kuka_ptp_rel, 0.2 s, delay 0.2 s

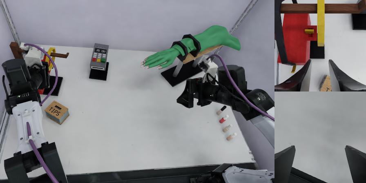R joints 25 68 76 -50 -2 11, 278 -157 265, 66 36 -66, 33 -93 -18, 88. L joints 20 80 56 1 26 9, 413 390 211, 93 -11 -35, -12 -99 1, 32. Camera -118 200 859, 56 -21 -80, -11 -98 18

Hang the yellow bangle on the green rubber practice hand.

L: PTP_REL {A1 -0.21, A2 0.44, A3 0.23, A4 0.14, A5 -0.19, A6 -0.06}
L: GRIP(31.7)
